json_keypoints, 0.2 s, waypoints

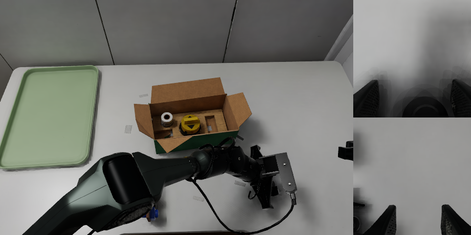R 220 -389 215, 58 -4 -82, -7 -100 1, 36. L 214 -275 12, 0 -71 -71, -100 0 0, 56. Camera -1 -2 698, 53 -1 -85, -2 -100 0
{"right": {"points": [150.2, -383.8, 312.8, 221.4, -361.0, 214.8, 217.7, -417.0, 215.2]}, "left": {"points": [214.5, -189.9, 96.2, 176.6, -274.9, 11.6, 252.4, -275.0, 11.6]}}

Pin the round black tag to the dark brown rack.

{"right": {"points": [150.0, -383.9, 312.8, 221.2, -361.4, 214.9, 217.6, -416.5, 215.2]}, "left": {"points": [219.3, -183.4, 96.4, 184.5, -270.1, 12.0, 260.2, -268.3, 13.0]}}
